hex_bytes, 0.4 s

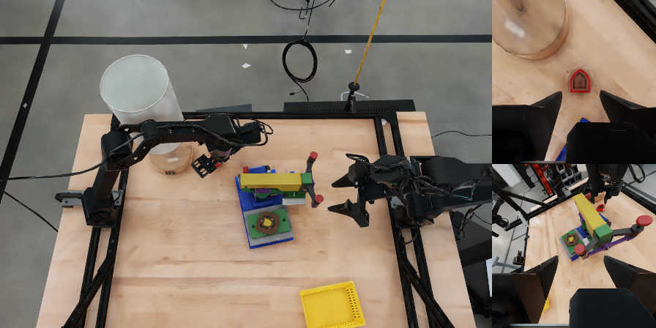R 216 836 273, -76 65 1, 26 29 92, 70. L -100 990 452, -16 97 19, 74 0 67, 56. Camera 1049, -1 92 40, 100 1 0

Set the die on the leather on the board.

80080080080080080023080780590E81A7FA7DA485
